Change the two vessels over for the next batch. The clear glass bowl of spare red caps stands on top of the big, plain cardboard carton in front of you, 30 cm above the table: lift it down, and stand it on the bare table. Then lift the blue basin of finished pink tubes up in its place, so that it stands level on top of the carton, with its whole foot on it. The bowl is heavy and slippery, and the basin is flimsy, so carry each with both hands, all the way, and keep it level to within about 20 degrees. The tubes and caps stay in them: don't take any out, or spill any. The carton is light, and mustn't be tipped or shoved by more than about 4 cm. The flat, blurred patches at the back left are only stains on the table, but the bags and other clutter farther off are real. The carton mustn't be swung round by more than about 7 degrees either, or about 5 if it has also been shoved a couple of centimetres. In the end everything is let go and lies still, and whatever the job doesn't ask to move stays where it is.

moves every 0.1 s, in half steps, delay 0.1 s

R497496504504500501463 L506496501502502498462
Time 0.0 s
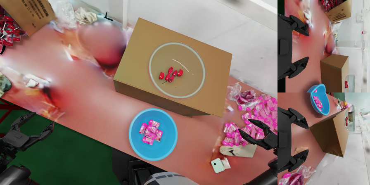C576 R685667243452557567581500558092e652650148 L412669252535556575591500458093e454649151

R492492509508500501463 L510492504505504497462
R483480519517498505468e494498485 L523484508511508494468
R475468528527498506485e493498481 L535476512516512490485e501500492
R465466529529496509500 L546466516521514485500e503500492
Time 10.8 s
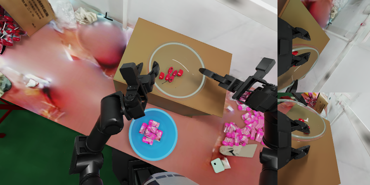C576 R603632309468568566589546496056e670619206 L534630314529541586586450495055e473646203

R497512504 L504512503
R497512504 L504512503
R497512504 L506512503
R497514504 L506512503
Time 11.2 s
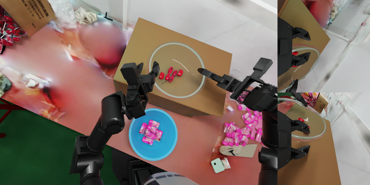C576 R603634309468568566589546496056e669620206 L535631315529541586586450495055e473646203

R497514504 L506514503
R497512504 L504514503500500502500e494496501
R498510502 L502512502e492496501
R500506502500500498460 L500506502498500502460
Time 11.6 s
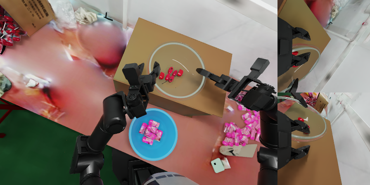C576 R602635310468568566589546496056e669621206 L536633315529541586586450495055e473646203

R502506500500500498460 L498502502498498500460
R500504500500500500460 L498502502500498500460
R500502500500500500472 L500504502500500500473
R502502500500500500478 L498504502500500500475
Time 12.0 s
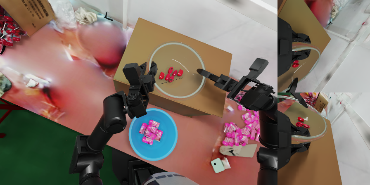C576 R602636310468568566589546496023e669621206 L536633315529542586587450495026e473646203

R502502500500500500478 L498504502500498500475
R500502500500500500478 L498504500498498500475
L498504500
L498504502
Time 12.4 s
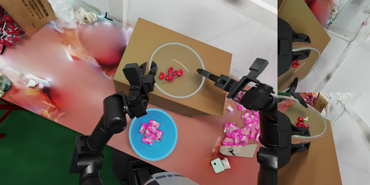C576 R602636310468568566589546496023e669621206 L536633315529542586587450495026e473646203

L498504502
L498506502
L498506502
L498504502
L498504502
L498506502
L498506502
L498504502
L498504502
L498506502
L498506502
L498504502
L498504502
L498506502
L498506502
L498504502
L498504502
L498504502
L498506502
L498506502
R502492500 L498496502
R502484500 L498486502
R500468500 L498472502
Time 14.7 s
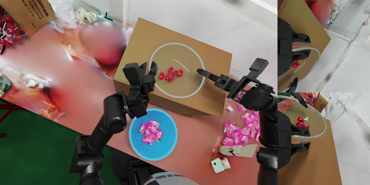C576 R602636310468569565589545496023e668620207 L537633315529543586587450496026e473645204

R498452502 L495456503
R497452504 L495456505
R497462504 L495466505
R498476502 L495482503
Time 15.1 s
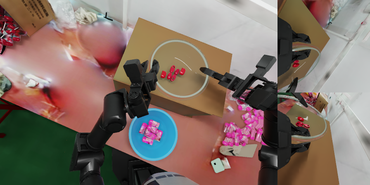C576 R602630310468569565589545496023e668619209 L537627315529543586587450496026e474643207

R498486502 L495490503
R496490501 L493494503
R496490501 L493494503
R498490500 L495494503
R498490500 L495494503
R498490502 L495494503
R498490502 L495494503
R498490500 L495494503
R498492500 L496496501
R498492500 L496496501
R488490496 L486496496
R477488492 L475496490
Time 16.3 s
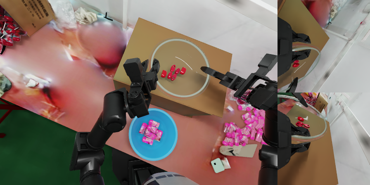C576 R602628310469569566589545496023e668618209 L536625315529543586587450496026e473643207

R471490491500498502490 L470494485502496500490
R475490492 L472496485
R475488490500496502490 L474496486
R473490490e504488503 L472498483500496500490
